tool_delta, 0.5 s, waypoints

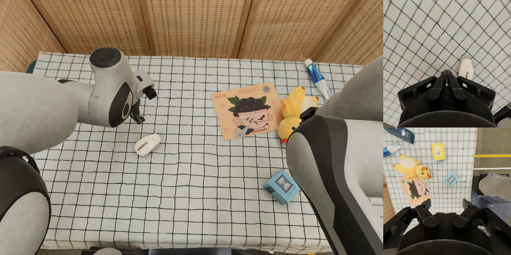R 257 561 166, -1 100 0, -5 -1 -100, 85. L -190 785 354, 0 100 0, 60 0 -80, 1. Camera 880, 0 93 37, 100 0 0

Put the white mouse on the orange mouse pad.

L488555517500500501555
